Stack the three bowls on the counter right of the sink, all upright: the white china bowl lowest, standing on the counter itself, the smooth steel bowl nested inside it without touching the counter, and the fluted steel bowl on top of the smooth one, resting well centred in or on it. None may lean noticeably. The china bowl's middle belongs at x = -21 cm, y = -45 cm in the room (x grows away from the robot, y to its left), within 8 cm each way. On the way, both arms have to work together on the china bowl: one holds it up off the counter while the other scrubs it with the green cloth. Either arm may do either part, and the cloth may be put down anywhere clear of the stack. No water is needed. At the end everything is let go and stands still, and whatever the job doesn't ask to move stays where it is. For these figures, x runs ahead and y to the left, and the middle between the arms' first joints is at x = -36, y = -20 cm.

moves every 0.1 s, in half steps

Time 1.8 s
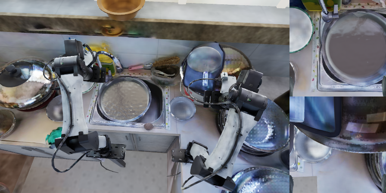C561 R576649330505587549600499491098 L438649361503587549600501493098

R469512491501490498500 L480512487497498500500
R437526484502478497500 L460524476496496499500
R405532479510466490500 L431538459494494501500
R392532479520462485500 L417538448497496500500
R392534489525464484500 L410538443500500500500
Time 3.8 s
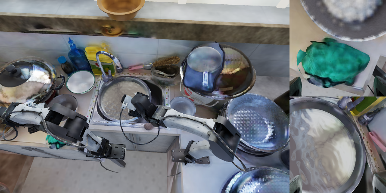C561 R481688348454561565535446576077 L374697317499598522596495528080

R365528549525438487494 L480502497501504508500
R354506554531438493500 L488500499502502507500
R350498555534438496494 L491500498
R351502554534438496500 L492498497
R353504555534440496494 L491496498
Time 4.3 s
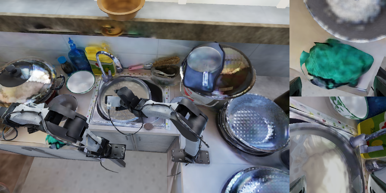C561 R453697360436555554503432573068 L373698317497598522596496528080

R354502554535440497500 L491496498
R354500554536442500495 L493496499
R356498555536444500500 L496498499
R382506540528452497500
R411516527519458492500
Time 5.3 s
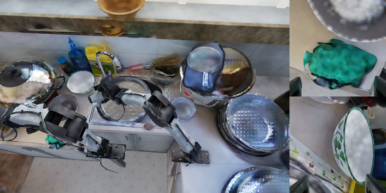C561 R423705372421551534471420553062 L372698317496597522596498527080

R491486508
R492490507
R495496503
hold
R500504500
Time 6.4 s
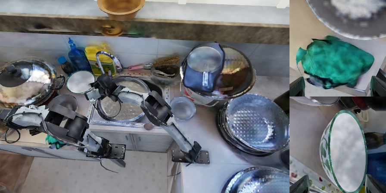C561 R417703376419548534473418551062 L374701315498598522595495531073

R417546522 L522564443481438488490
R422540515498500503500 L515572451480442490491
R426526511501500506500 L514574460482452491495
R458524498497502500500 L493570479487468500500
R489528489493504492500 L476572492492480504500
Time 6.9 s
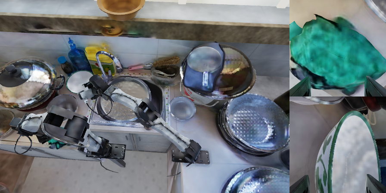C561 R404714382419550532471420552062 L375715309493599514581497559060

R500518484493504492500 L484552495493488499500
R493500489 L501534493492492494500
R492496491 L506518492494494495500
R490496490 L502514494492496497500
R493502489 L505514494494498495500
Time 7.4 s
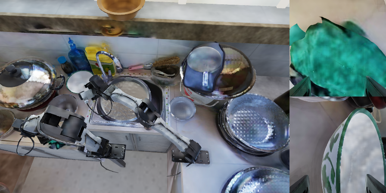C561 R404715381420551532470421553062 L374719309492599513579498562060

R493504489 L502512494495498496500
R493504489 L502510497
R496504492 L501508498
R500504497 L501504498
R503504502
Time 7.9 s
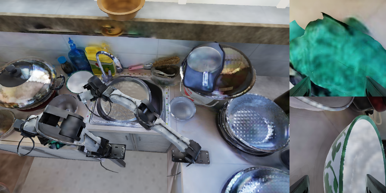C561 R403715380421552532471421554062 L374721308494599511578498562060

R503506502
R503504502
R503502502
hold
hold
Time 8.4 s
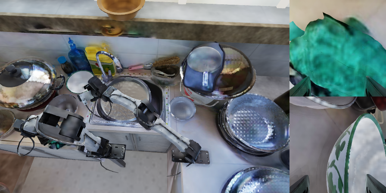C561 R403716379421552532470422554062 L374721308494599511578498562060

R500496503
R499496502
R499494502
R495492503500500503460 L506514502498500496495
R491488505503500505460 L512530501498500493495
R493494502502500501460 L504526501498500499460
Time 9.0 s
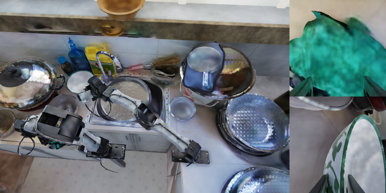C561 R403716379421552532470422555017 L374722308493599511578498563047

R499506502498500499477 L496516502499500502460
R496490505503500502490 L503512500498500499463
R489458504507498508494 L510512497499500494481
R490458503507498508494 L513510500499502494489
R489458504507498508494 L513508500498502493492
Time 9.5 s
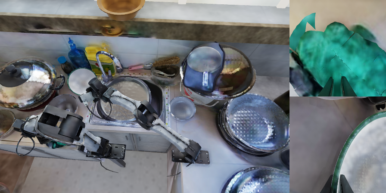C561 R404721379423556531468424557007 L372721308490599511577501563009

R527460485500498497494 L514508498498502493492
R564460466493498489494 L514508498499502492492
R593432449496498492494 L503482490498502499492
R597402444500496503494 L486454482501502506492
R602392445505502509494 L486416479504506511492
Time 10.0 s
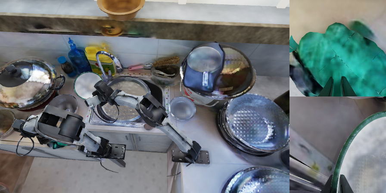C561 R416720371427562528463429560007 L373721308492599511578500563009

R607382447509506512494 L480380477508508519492
R612390451512516514494 L482346491516514528492
R615396460516526515494 L491332505521518532492
R618408466515534514494 L522342530525520527492
R616418471516540515494 L550356549524522521492
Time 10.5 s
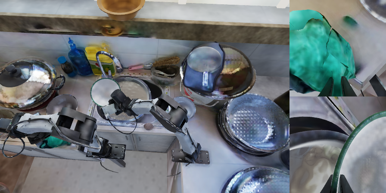C561 R446718356433565536469432566007 L377696305486598518581501559009

R612420476519542518494 L579382572523520516492
R611420475521544519494 L593400585522518514492
R590418479521538519494 L601412592523512513492
R571420490520534520494 L603422588521506509492
R535420507521524522494 L607434584520502503492
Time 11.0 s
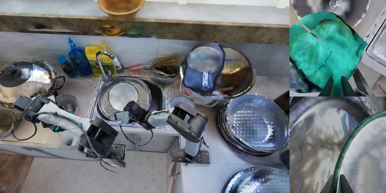C561 R468716347441562552486429569007 L397680322484594529589501545009

R509420515520514520494 L610440581517500501492
R494426518518508516494 L607442574514496501492
R492430514517504514494 L605442570513492500492
R490430513517504514494 L604442566513488500492
R490430513517504514494 L602444564512484497492
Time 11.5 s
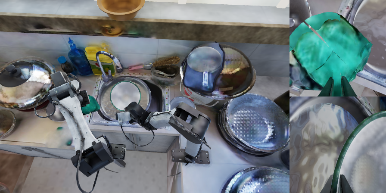C561 R470715348442560555490428568007 L420674338489593535594498534009

R490432513517504514494 L600448560511482496492
R490432513517502514494 L599454562508480493492
R493440512516502512494 L600462560506482492492
R495460509511502506494 L602464562506482489492
R499486504 L602464562506484489492
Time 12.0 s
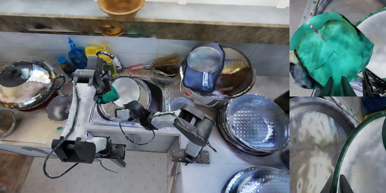C561 R468706349440552560496423564007 L446669352494593535595494531009

L602464564507486488492
L588466556507486491492
L573468547507488491492
L539468528508488493492
L513472513508490496492
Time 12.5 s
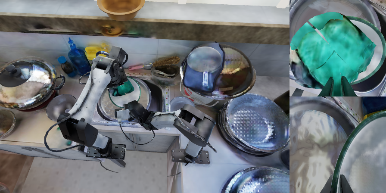C561 R469706350440552561495422563007 L465668363499594534593488534009

L499472504508492499492
L496474502507496501492
L496474502507498501492
L498474503507498501492
L498480503507498501492
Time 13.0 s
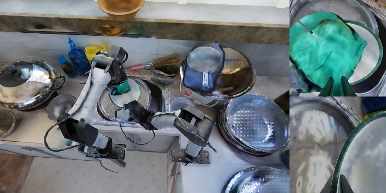C561 R469706350440553561495422563007 L465666364499593536592487536009

L497488500
L498492499
L498492499
L500494497
L500496497
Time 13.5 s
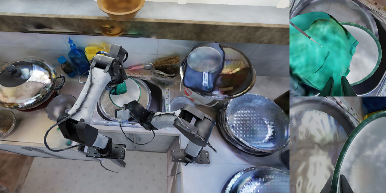C561 R469706350440553560495422563007 L464665364498593537592487537009

L500496497
hold
hold
hold
hold
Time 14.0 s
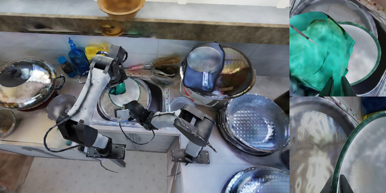C561 R468706350440552561495422563007 L464664364498592538592487537009

hold
hold
hold
hold
hold
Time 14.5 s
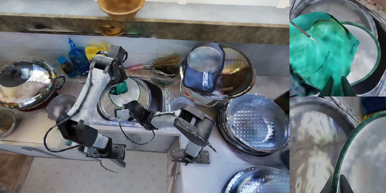C561 R468706350440552560495422563007 L464664364498592538592487537009

hold
hold
hold
hold
hold
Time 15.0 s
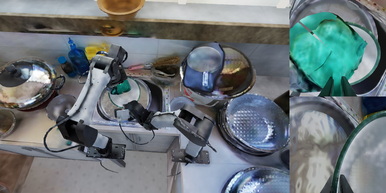C561 R468706350440553560495422563007 L464664364498592538592487537009

hold
hold
hold
hold
hold
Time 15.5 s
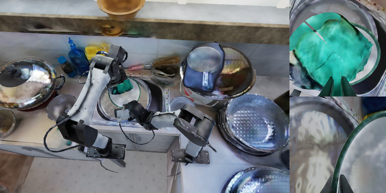C561 R468706350440553560495422563007 L464664364498592538592487537009

hold
hold
hold
hold
hold
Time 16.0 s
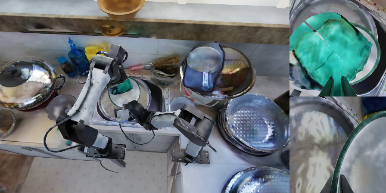C561 R468706350440553560495422563007 L464664364498592538592487537009

hold
hold
hold
hold
hold
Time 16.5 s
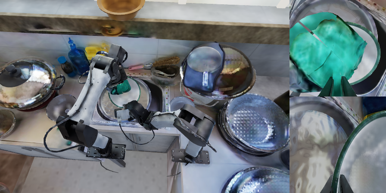C561 R468706350440553560495422563007 L464664364498592538592487537009

hold
hold
hold
hold
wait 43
L507522495490504490492
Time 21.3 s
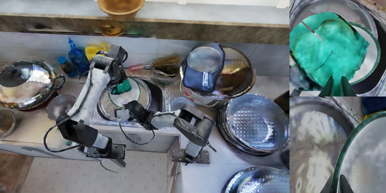C561 R468706350440553560495422563007 L464665363499593537592487537009

L511544489482506481492
L520560490478510470492
L524562498480512461492
L535562497485510470492
L546566493489510481492
